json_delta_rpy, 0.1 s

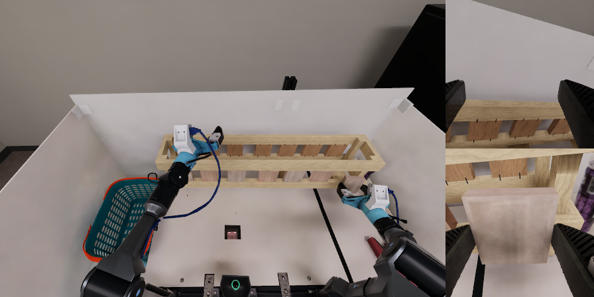R 368 -470 299, 94 -6 -35, -9 -100 -5, 77. L 469 140 539, 95 -30 -10, -26 -93 27, 94. Camera -49 71 1009, 67 1 -74, -1 -100 -2

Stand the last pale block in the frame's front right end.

{"right": {"position": {"x": 2.7, "y": -0.1, "z": 0.1}, "rotation": {"roll": 0.1, "pitch": 0.0, "yaw": 0.3}, "grip": 0.39}, "left": {"grip": 1.00}}
